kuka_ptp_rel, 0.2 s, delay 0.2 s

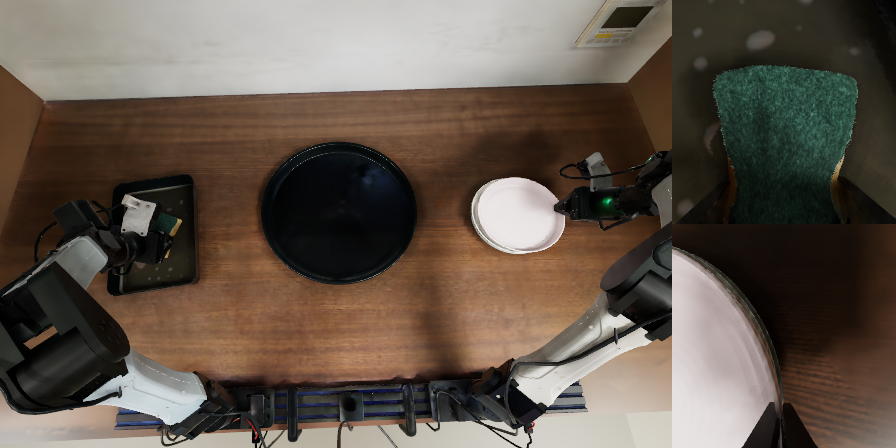R joints -41 128 100 -59 -25 -40, 381 -483 50, 31 29 -91, 6 -96 -28, 3. L joints 35 108 58 -21 21 45, 347 420 18, 46 -12 -88, -22 -97 1, 49. Camera 70 27 794, 36 -1 -93, -3 -100 0

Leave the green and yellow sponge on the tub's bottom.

R: PTP_REL {A1 0.16, A2 -0.17, A3 -0.19, A4 0.31, A5 0.19, A6 0.19}
R: GRIP(0.0)
L: PTP_REL {A1 0.01, A2 -0.07, A3 0.16, A4 -0.20, A5 -0.39, A6 -0.23}
L: GRIP(47.0)
